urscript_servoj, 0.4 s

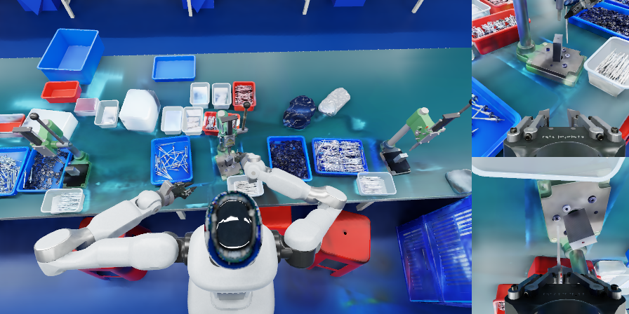R joints -20 54 -38 111 -82 27 -61, 549 -44 146, 66 24 -71, -22 97 11, 6. L joints -41 5 117 -129 -63 15 1, 370 186 137, 53 -53 -67, -71 -71 1, 27. Camera -143 11 1407, 47 -3 -88, -3 -100 2
servoj([-0.3517, 0.9399, -0.6615, 1.9288, -1.4339, 0.4770, -1.0709]) # right
rq_move(240) # right
servoj([-0.7142, 0.0813, 2.0390, -2.2488, -1.0915, 0.2696, 0.0141]) # left
rq_move(188) # left

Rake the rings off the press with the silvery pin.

servoj([-0.3326, 0.9381, -0.7096, 1.9131, -1.4500, 0.4479, -1.0563]) # right
rq_move(255) # right
servoj([-0.7124, 0.0809, 2.0372, -2.2488, -1.0918, 0.2692, 0.0139]) # left
rq_move(185) # left
